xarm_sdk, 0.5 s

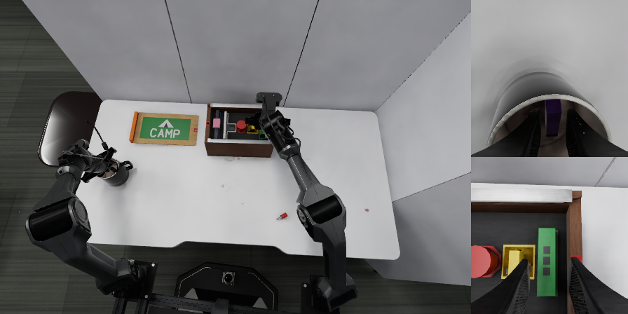R 530 -90 178, 55 3 -84, 4 -100 -1, 30. L 355 469 76, 26 6 -96, 78 -59 18, 20. Camera 52 -18 996, 37 3 -93, 7 -100 0
right.set_servo_cartesian([530.2, -90.1, 178.2, -179.6, -33.2, 1.9])
right.set_gripper_position(256)
left.set_servo_cartesian([355.0, 469.1, 75.6, 169.6, -11.4, 55.0])
left.set_gripper_position(170)

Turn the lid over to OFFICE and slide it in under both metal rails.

right.set_gripper_position(261)
left.set_servo_cartesian([388.0, 464.0, 142.3, 169.0, -17.8, 44.9])
left.set_gripper_position(216)
